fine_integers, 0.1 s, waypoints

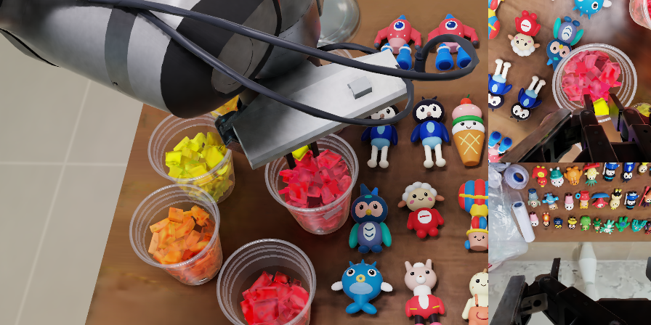R 346 -365 401, 48 -2 -88, 0 100 -2, 88. L 414 127 112, 0 0 -100, -52 85 0, 22. Camera 9 -16 754, 50 25 -83, 14 -97 -21
34565,-36518,40085,-70,26395,-237,8767,41392,12743,11167,-8489,30208,17,2165

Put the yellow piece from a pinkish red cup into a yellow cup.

34564,-36519,40087,-69,26394,-237,8785,41246,12577,13214,-8408,30247,-60,15
